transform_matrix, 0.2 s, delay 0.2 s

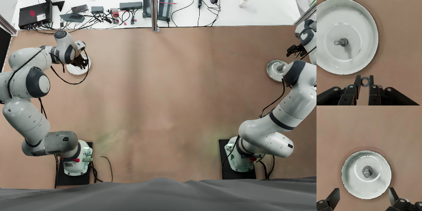R 581 -931 185, 0 0 -100, 1 -100 0, 87. L 579 532 98, 0 3 -100, 2 -100 -3, 18. Camera -143 -3 1309, 33 0 -95, -2 -100 -1
right matrix: 1.000 0.007 -0.002 0.581 0.007 -1.000 -0.002 -0.931 -0.002 0.002 -1.000 0.185; gripper: 0.087
left matrix: 1.000 0.016 -0.005 0.579 0.016 -1.000 0.026 0.532 -0.004 -0.026 -1.000 0.098; gripper: 0.018

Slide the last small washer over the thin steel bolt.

right matrix: 1.000 0.007 -0.002 0.581 0.007 -1.000 -0.002 -0.932 -0.002 0.002 -1.000 0.184
left matrix: 1.000 0.003 -0.007 0.621 0.003 -1.000 0.000 0.567 -0.007 0.000 -1.000 0.102; gripper: 0.000
